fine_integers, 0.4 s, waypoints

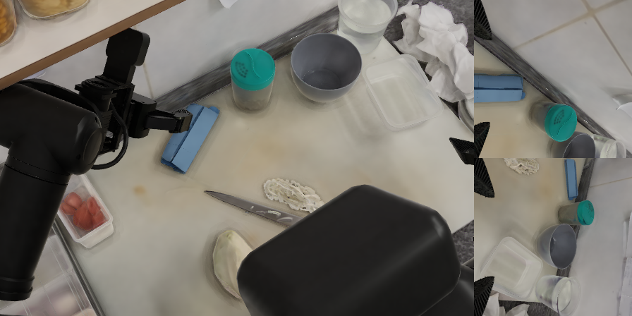R 265 -454 190, 75 28 -60, 36 -93 3, 95. L 554 -39 197, 37 -52 -77, -82 -58 0, 95. Camera 27 129 1066, 38 -23 -90, -52 -85 0
26541,-45392,19050,-26392,-5149,-13268,9460,55425,-3895,19707,23897,-12343,8658,9460

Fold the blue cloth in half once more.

done
